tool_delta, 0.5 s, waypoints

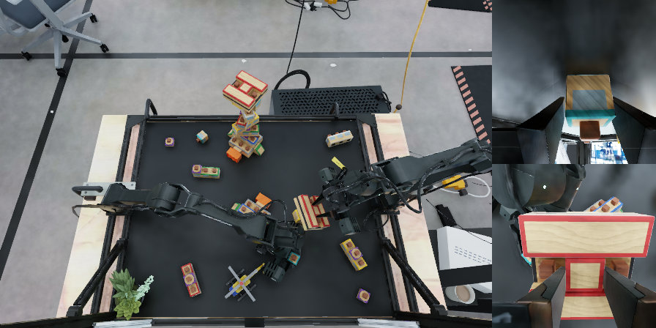R 205 823 226, -68 72 -18, -25 0 97, 31. L 157 990 106, 54 78 -31, 50 0 86, 38. Camera 1010, 0 91 41, 100 0 0

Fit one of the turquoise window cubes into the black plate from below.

R500500500500500500469 L502499489500500500499
